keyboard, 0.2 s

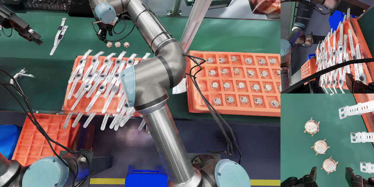R -201 689 660, 0 100 1, -43 0 -90, 60. L -455 497 470, 78 50 -38, -45 87 22, 53. Camera 755, 0 92 39, 100 0 0

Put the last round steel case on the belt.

R> d19 r32 s15 q1 L> x1
